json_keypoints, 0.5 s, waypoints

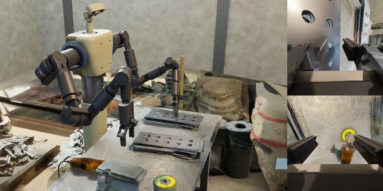R 408 -421 170, 2 1 -100, -4 -100 -1, 78. L 479 208 77, 21 -65 -73, -1 -74 67, 37. Camera 948 -1674 900, -32 88 -34, 94 34 0
{"right": {"points": [405.9, -421.2, 289.5, 410.2, -371.8, 169.8, 406.6, -469.3, 169.2]}, "left": {"points": [453.8, 286.2, 164.3, 478.4, 186.3, 96.2, 478.8, 229.0, 57.9]}}

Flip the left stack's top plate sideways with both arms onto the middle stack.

{"right": {"points": [404.9, -423.0, 289.5, 409.1, -373.8, 169.8, 405.5, -471.3, 169.3]}, "left": {"points": [454.4, 285.4, 161.8, 479.2, 184.6, 94.6, 479.4, 228.9, 54.7]}}
